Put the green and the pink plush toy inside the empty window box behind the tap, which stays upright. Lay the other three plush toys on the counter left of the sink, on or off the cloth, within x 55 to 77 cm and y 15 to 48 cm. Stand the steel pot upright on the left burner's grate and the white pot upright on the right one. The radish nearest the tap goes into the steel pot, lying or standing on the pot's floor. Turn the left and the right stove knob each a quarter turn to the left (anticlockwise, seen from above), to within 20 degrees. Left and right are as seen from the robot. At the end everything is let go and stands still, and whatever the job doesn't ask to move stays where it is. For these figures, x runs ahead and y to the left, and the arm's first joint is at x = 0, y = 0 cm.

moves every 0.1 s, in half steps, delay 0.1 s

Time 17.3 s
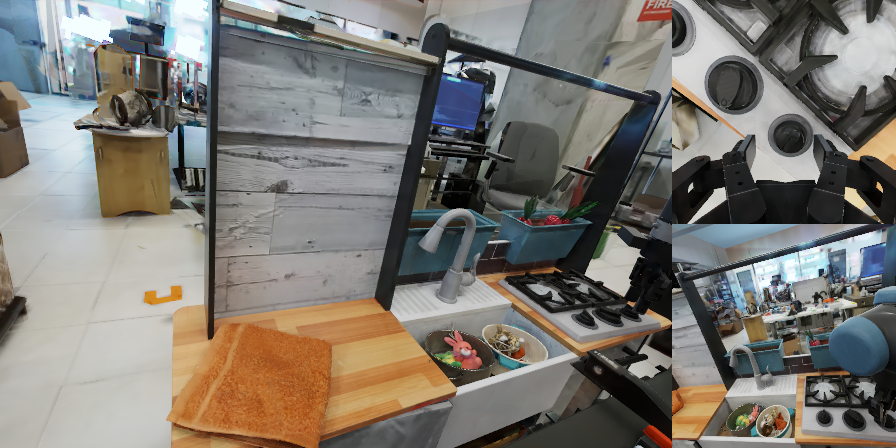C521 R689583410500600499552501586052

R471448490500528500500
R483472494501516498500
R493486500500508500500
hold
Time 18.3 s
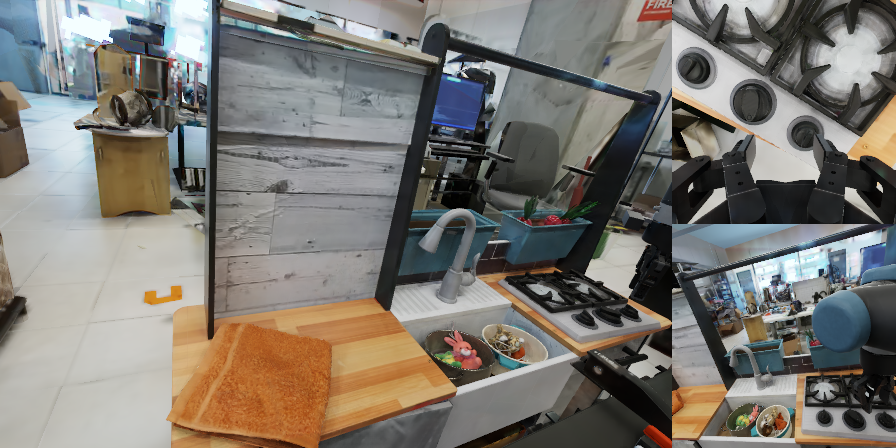C521 R683577408499600499563501578052

R413510494502522501500
R387512490502528501500
R368514483501532503500
R356516476499536502500
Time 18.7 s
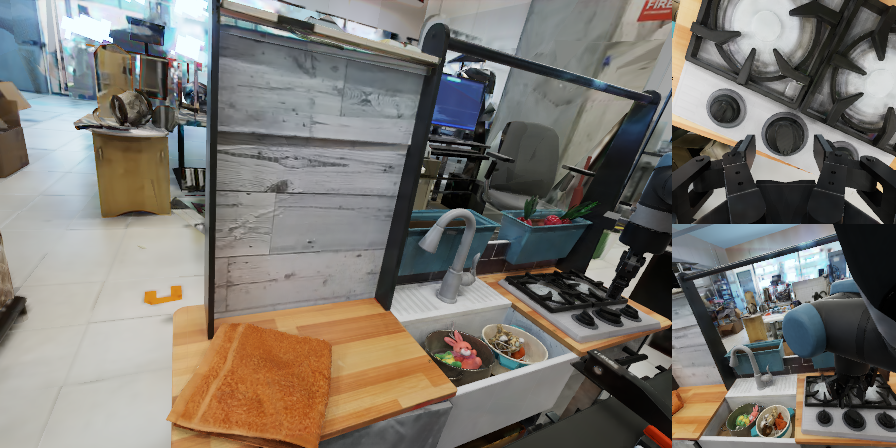C521 R665580406498600499575502566052

R348516466498538503500
R346514461498540503500
R351514452500538504500
R359512447499538502500
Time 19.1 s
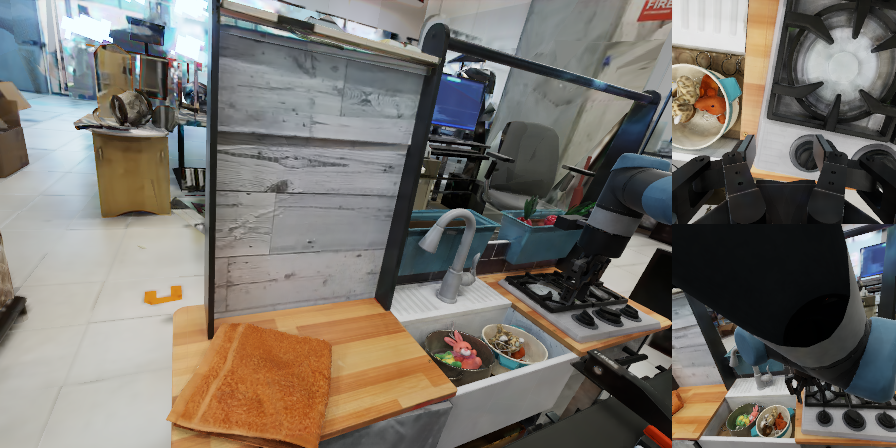C521 R637583399496600498589505546052

R372512446499534502500
R388508449499532502500
R409506454499526502500
R430502465499520502500
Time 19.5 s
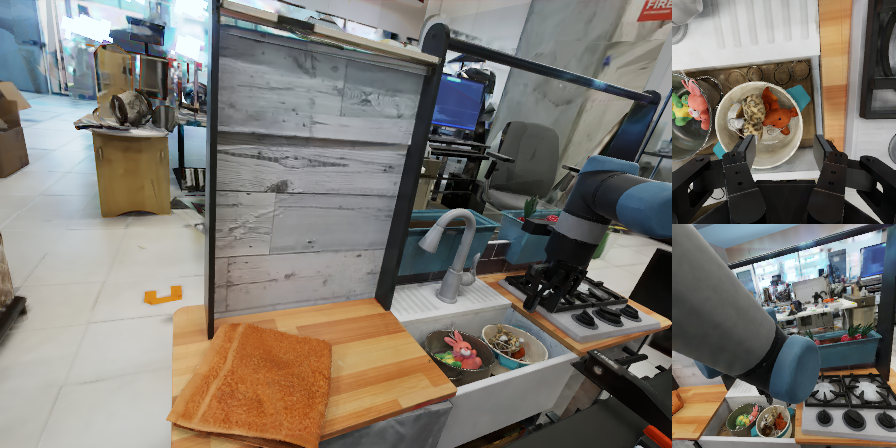C521 R616586389494600498596506526052

R457502479499512502500
R482500491
R496498500
hold
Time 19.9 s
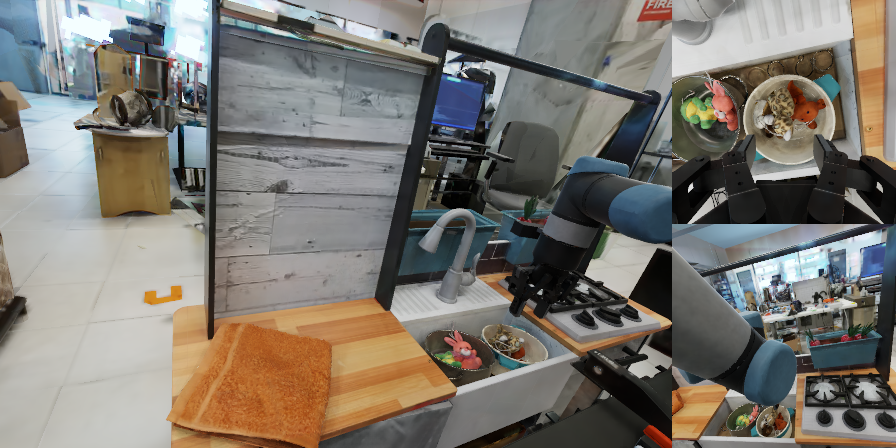C521 R611586386493600497598507521052

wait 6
R496542500
R489618495
R486652492
R491602492
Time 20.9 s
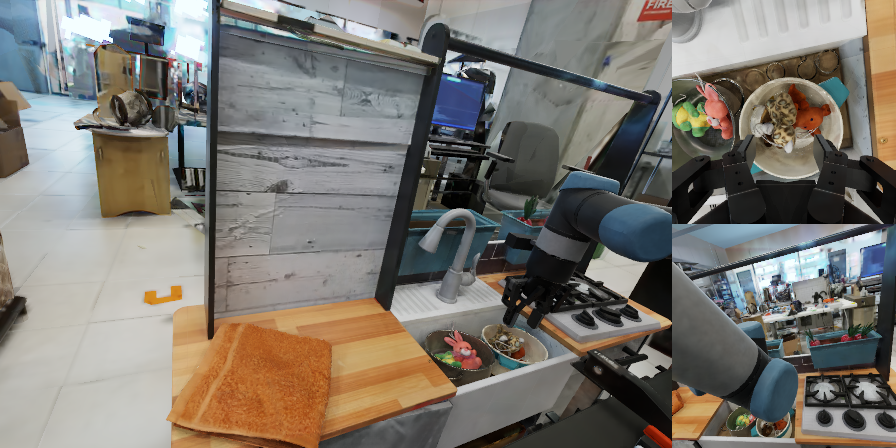C521 R609601386493600498598507521052

R498536496
R499506497
R501504498
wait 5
R501502498500500500460
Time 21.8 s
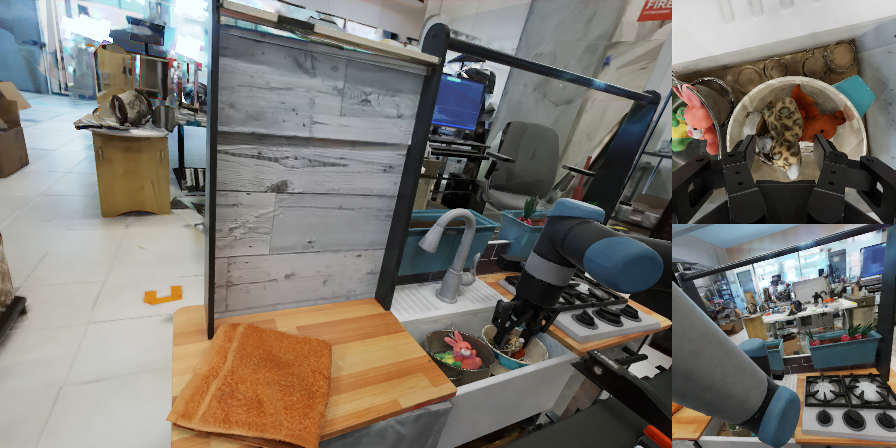C521 R609606385493600498598507521052

R501502498500500500460
R500500500500500500460
R500500500500500500464
R500500500500500500469
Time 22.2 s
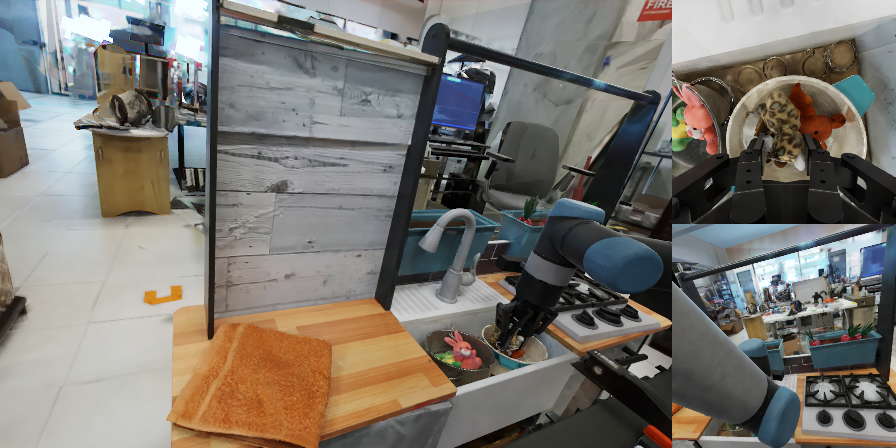C521 R609606385493600498598507521031

R500500500500500500470
R500472500500500500470
R500444500
R500404484500496500490
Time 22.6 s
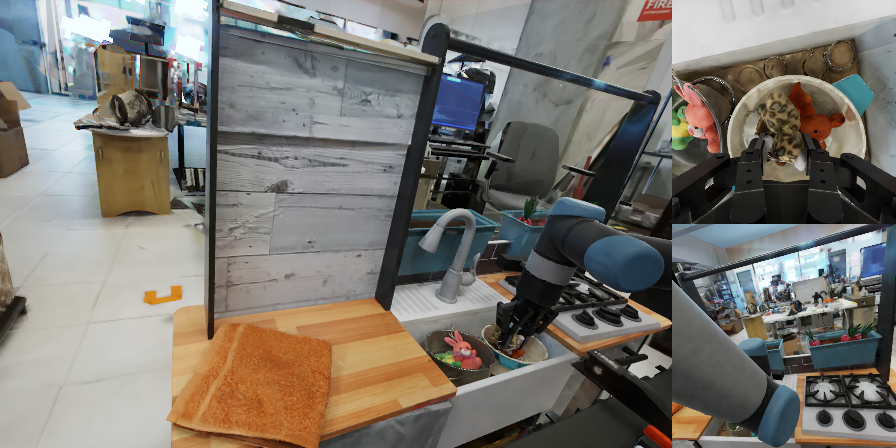C521 R609602385493600497597507521030

R501386468503492499490
R501382437504484498490
R500394418507480497490
R500402407507476497490
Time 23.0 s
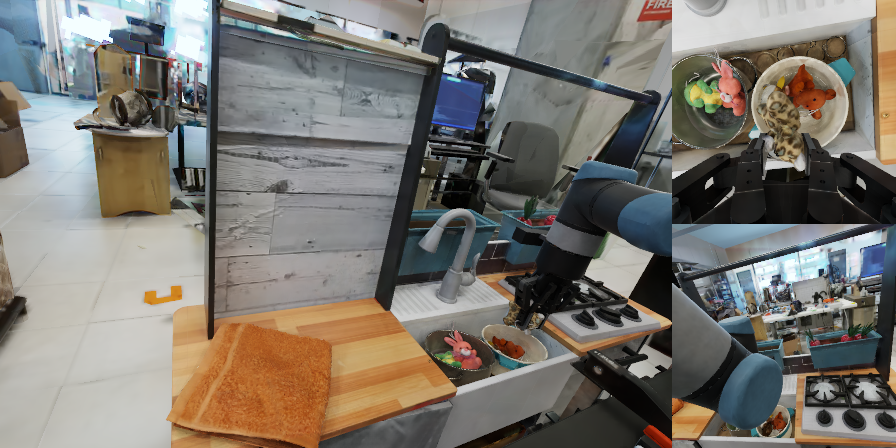C521 R609583375494600498595506529030

R499404408508476498490
R500422430507480500490
R502440447505486499490
R502466478503494499490
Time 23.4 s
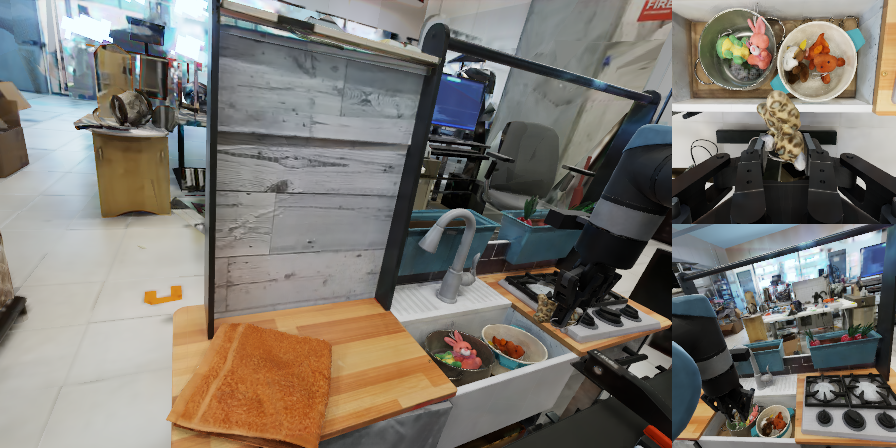C521 R609570360495600501591504541030

R501482491
R499494502
R502494501
R502494501
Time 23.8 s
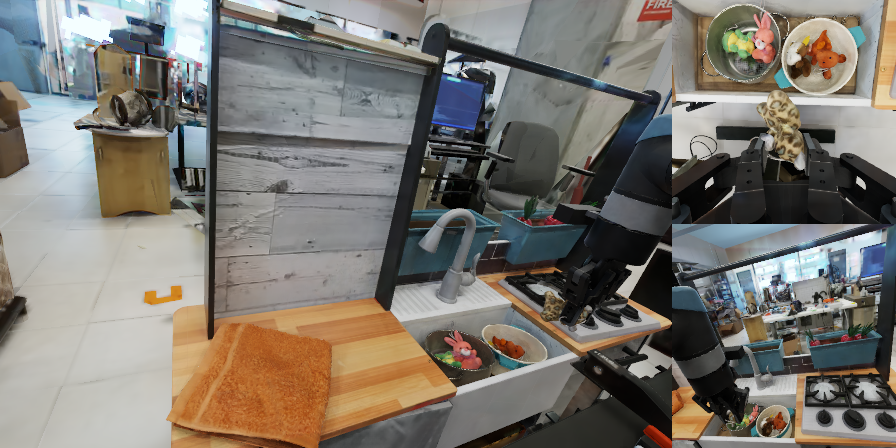C521 R609568359495600501591504542030

R500494500
R499496502
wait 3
R484504507503494499490
R441514525504482498490
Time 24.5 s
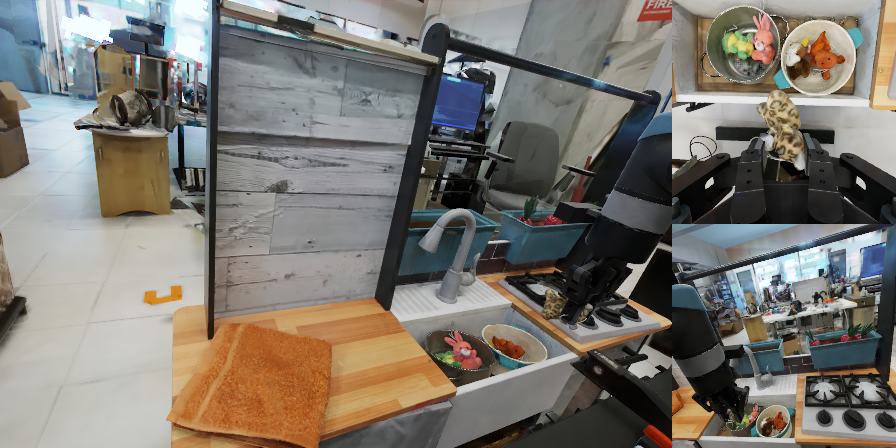C521 R609567360495600502590504543030

R376530546508466495490
R310548558510450495490
R258562548515440495490
R225572525516434496490
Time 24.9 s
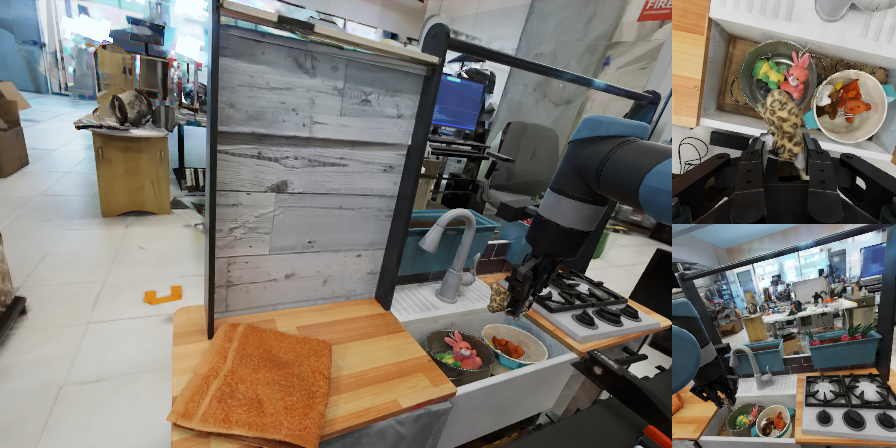C521 R579574369497600507575498566030

R216578494516436496490
R237576467514442497490
R286566452511454497490
R362544461507470500490
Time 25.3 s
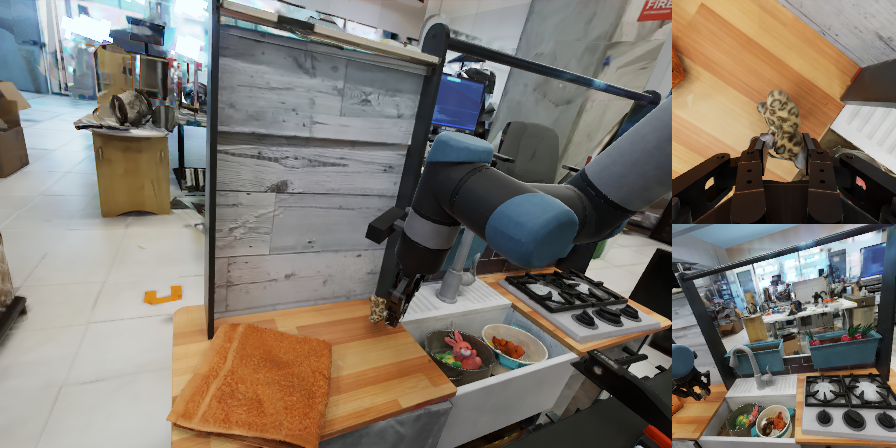C521 R531586365495599515546489588030

R439524482504486500490
R486510496
R498508499
R498508499
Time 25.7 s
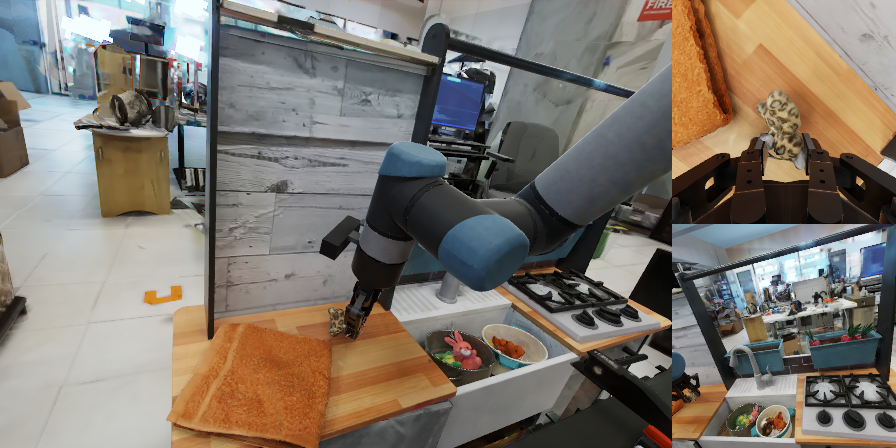C521 R523588363494598517541487590030

R499508497
R501508498
R501506498
hold
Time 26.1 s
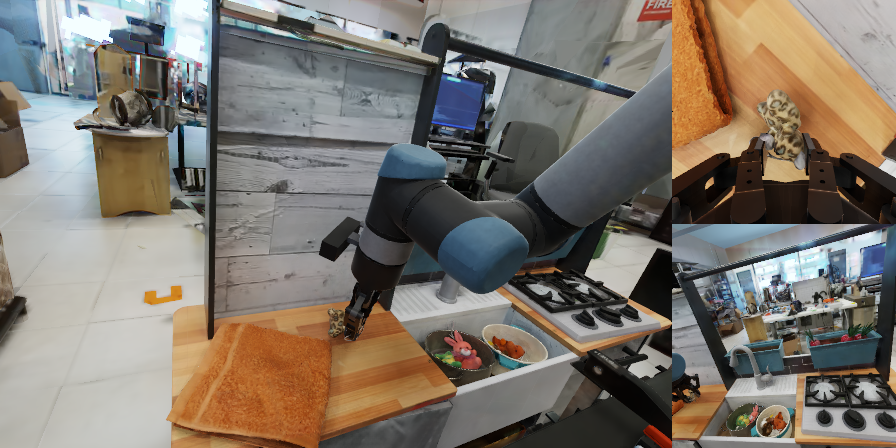C521 R523589362494598517541487590030

hold
hold
hold
R500500500500500500518
R500500500500500500518
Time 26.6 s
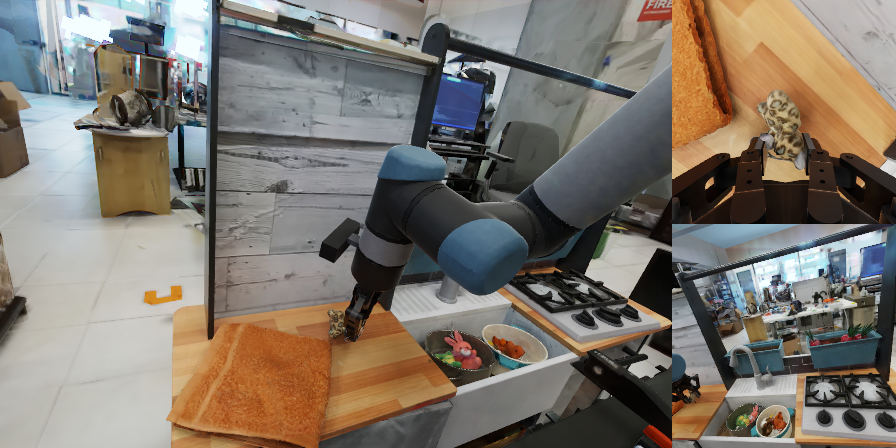C521 R523589362494598517541487590030

R500500500500500500518
R500500500500500500512
R502478497
R502454492
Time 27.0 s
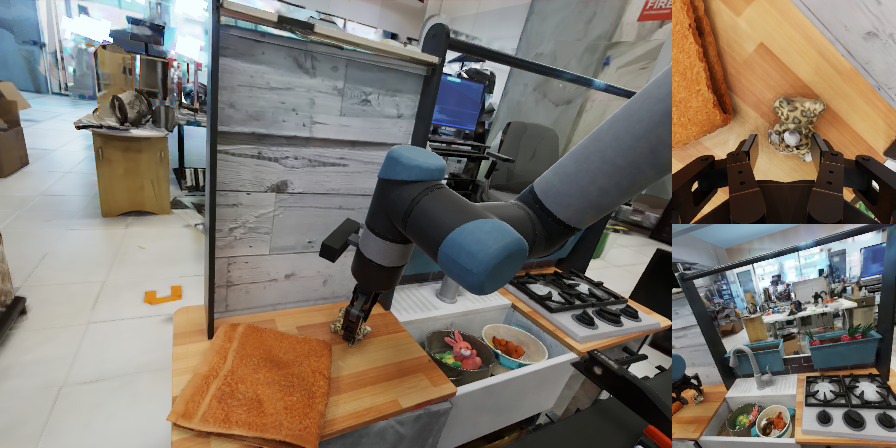C521 R523589362494598516541487590048

R524428475496498491500
R544418459493496481500
R561416446489494472500
R565422443490494470500
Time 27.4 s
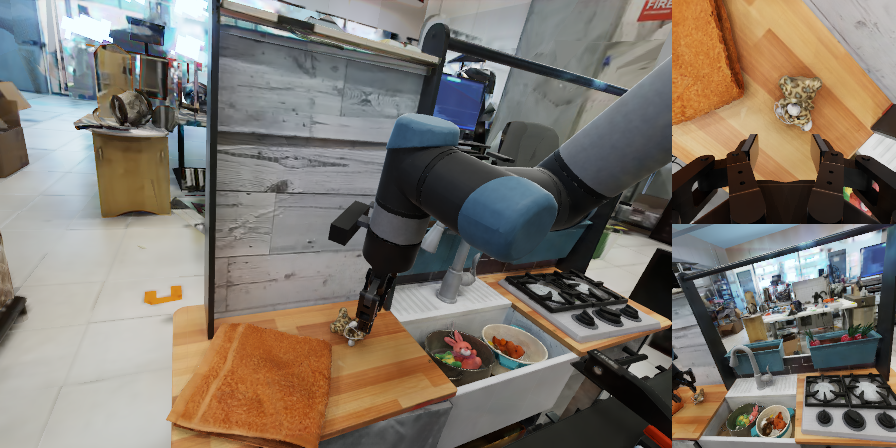C521 R530576356503599512538487592048

R553440455491496476500
R540454468494498482500
R518474485496498491500
R507484492
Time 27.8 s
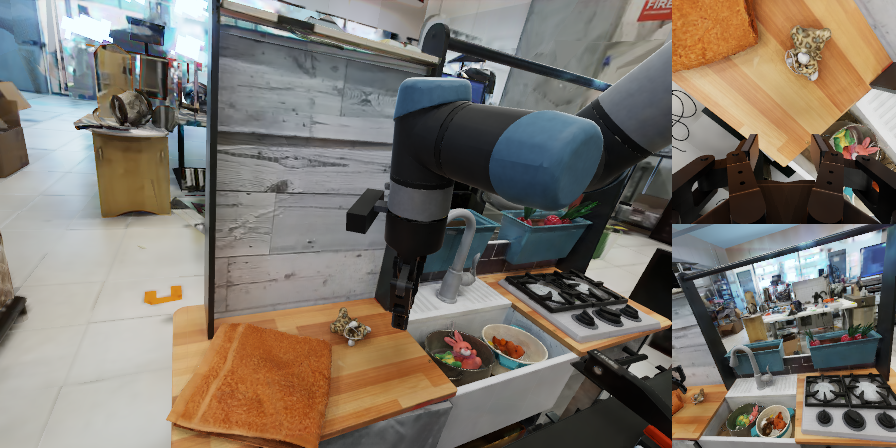C521 R538569349516598508534487593048

R499492497
R500492500
R500492500
R500496500
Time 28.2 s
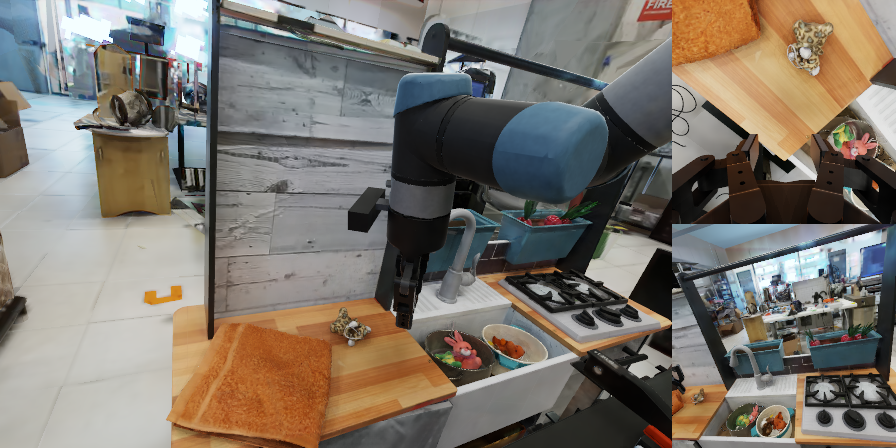C521 R538568349516598508534487593048

hold
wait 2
R516504517
R560520555499500497500
R625542606500500493500
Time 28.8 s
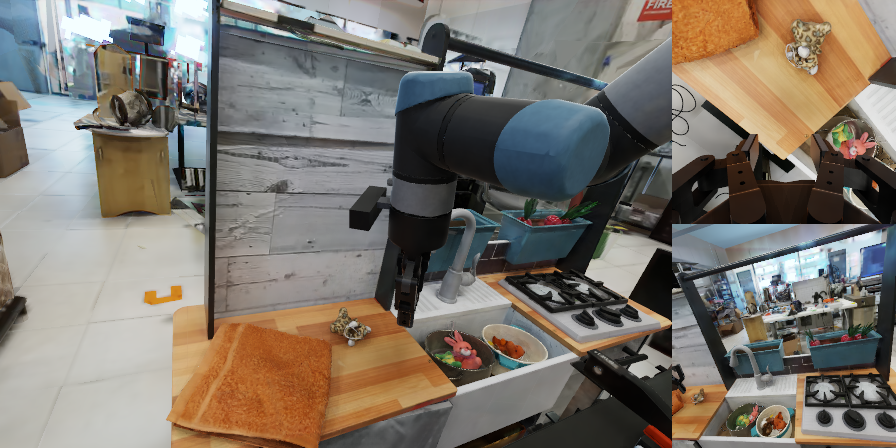C521 R541568352516598508533487593048

R688564642499498490500
R734578651498498487500
R755582636496498488500
R749578606494498487500
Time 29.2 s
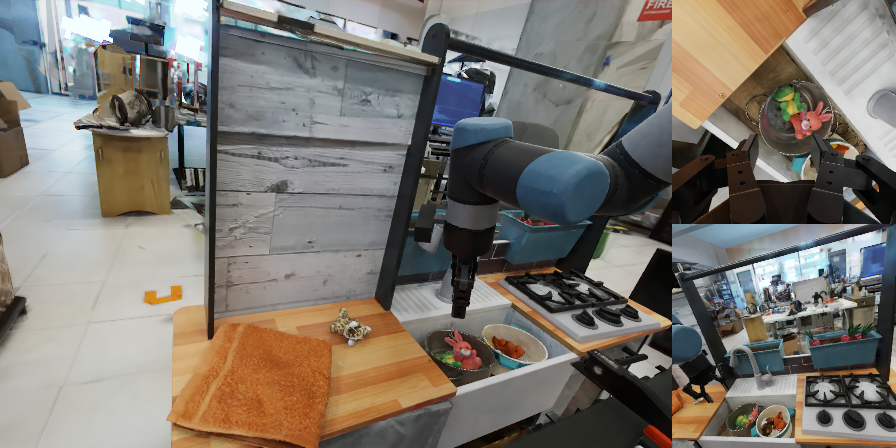C521 R580580377524597507531486594048

R711564572493498489500
R641544541495500492500
R567524517
R517512506
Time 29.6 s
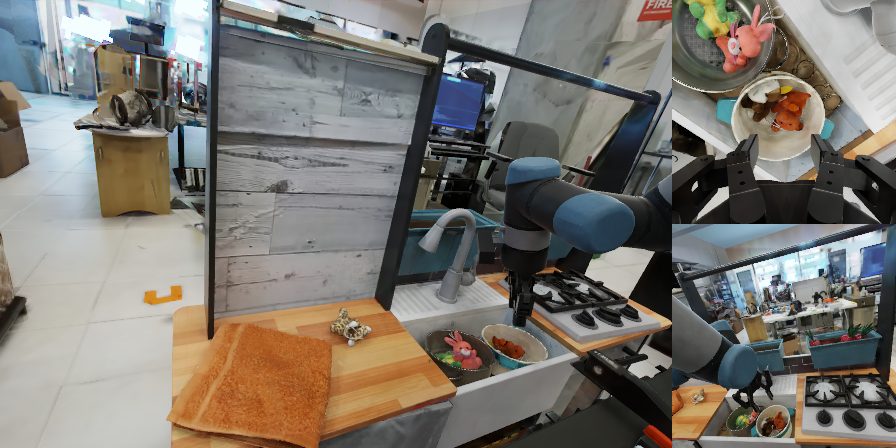C521 R608588387528596504530487594048

R503508502
R502508501
R502508501
R502508501
R502506501
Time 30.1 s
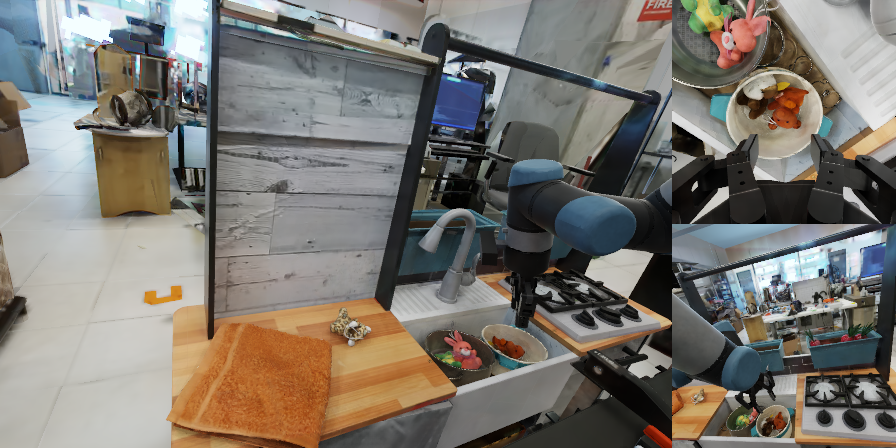C521 R609589387528596504530487594048

hold
hold
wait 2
R513544506
R537628508
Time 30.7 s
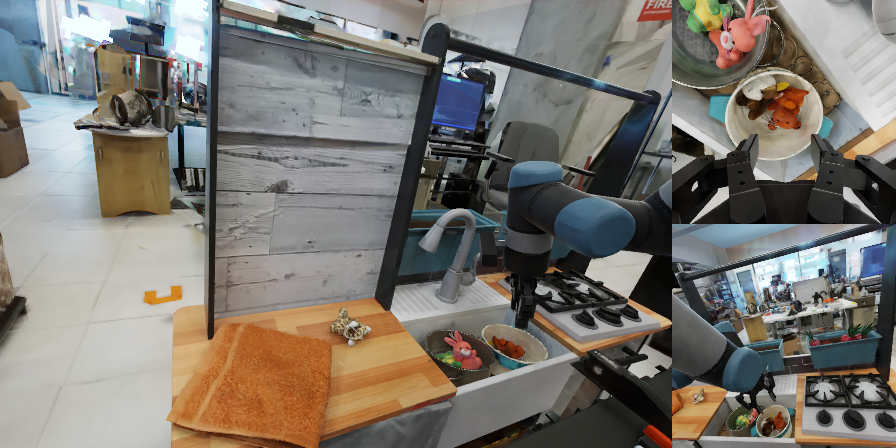C521 R609591388528596504530487594048

R546662505
R532608498
R508532498
hold
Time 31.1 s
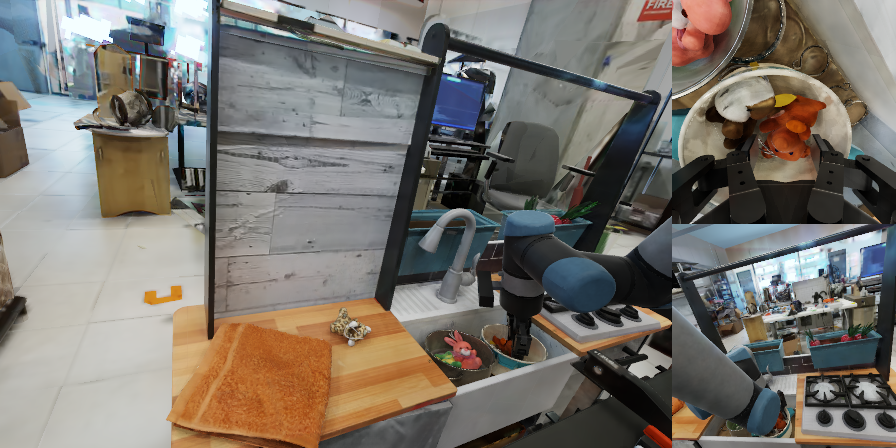C521 R615611388528596504530487594048

hold
hold
hold
R498498499500500500460
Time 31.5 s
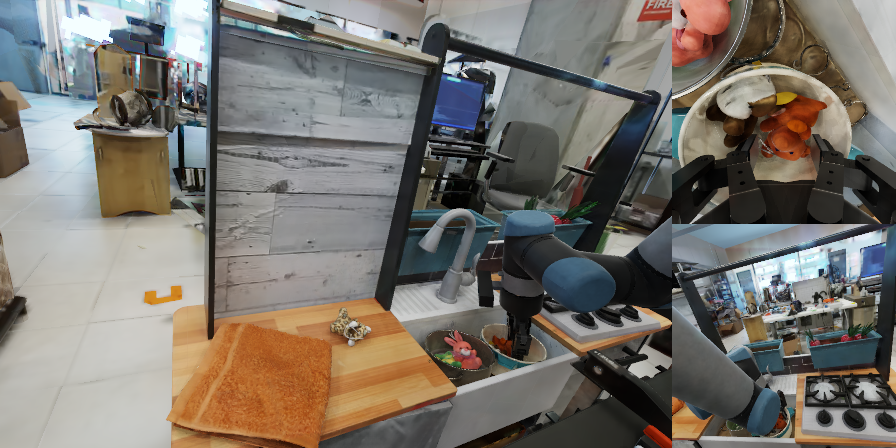C521 R615611388528596504530487594048

R500498500500500500460
R500498500500500500460
R500498500500500500469
R500498500500500500475
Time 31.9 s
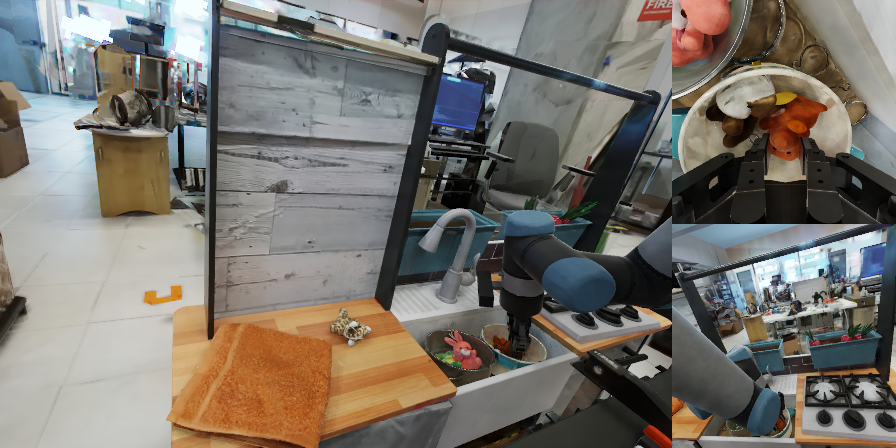C521 R615611388528596504530487594025

R500498500500500500475
R500478500500500500475
R500456500
R498422499
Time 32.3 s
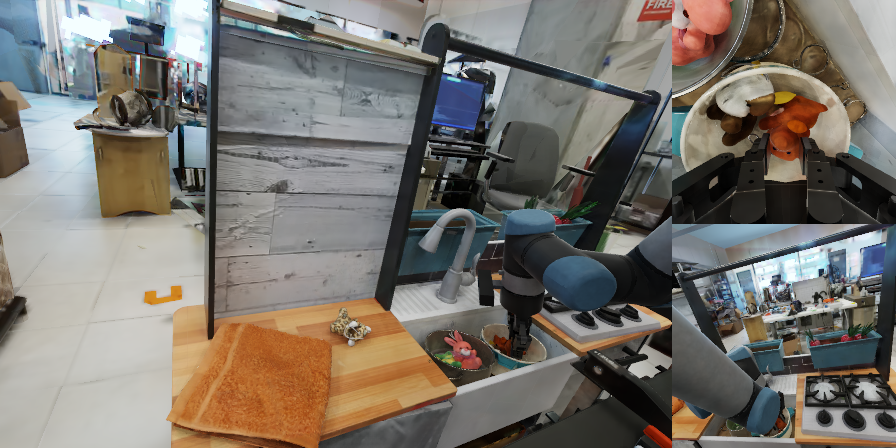C521 R615608388528596504530487594025

R498402499
R490390489499494506490
R481392481497488512490
R470402468495482520490
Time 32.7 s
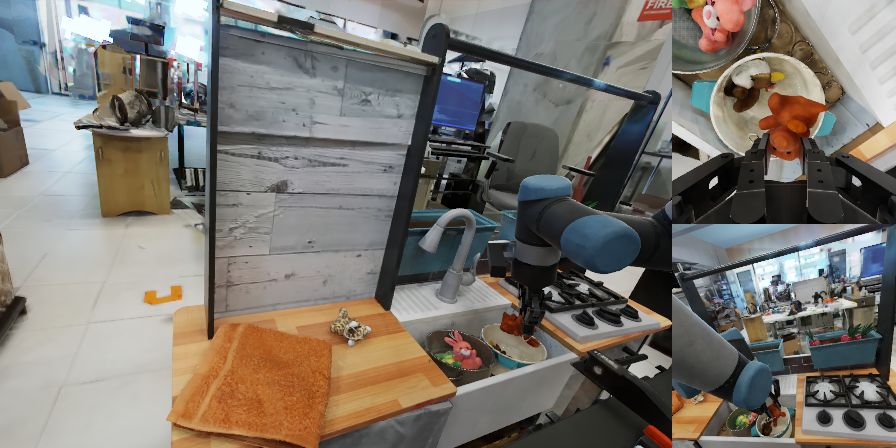C521 R613590386525597504528489595025

R466408463494480522490
R471430466496482519490
R480448476496486514490
R491476488499494506490
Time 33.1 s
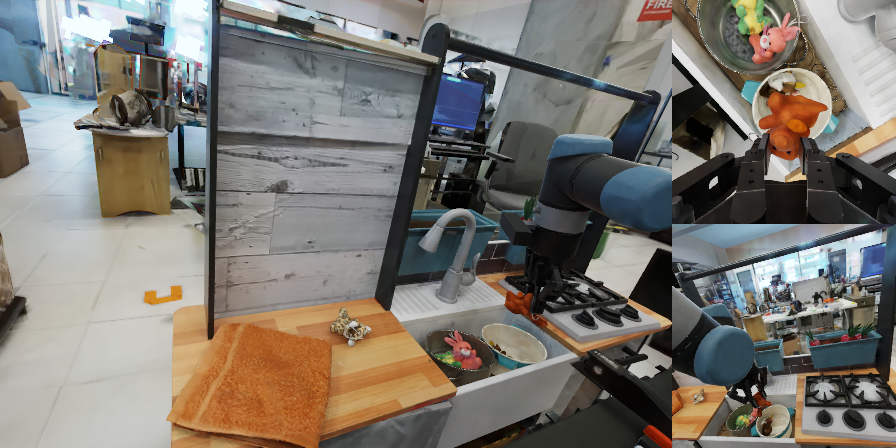C521 R608576381513599503518495598025

R498490496
hold
hold
hold
